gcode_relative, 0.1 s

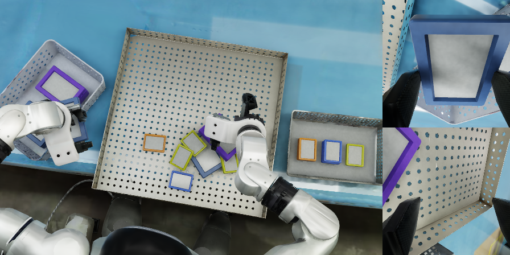R 369 -99 78, 63 13 -77, 76 10 64, 72. L 239 272 107, 15 10 -98, -50 87 1, 65. Camera 135 -35 966, 19 5 -98, 25 -97 0

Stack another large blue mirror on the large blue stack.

T1 G91 G1 X-7.1 Y5.1 Z0.0 A-2.3 B0.9 C3.6 S71.9
T2 G91 G1 X0.4 Y4.6 Z0.4 A0.1 B0.0 C1.6 S50.9
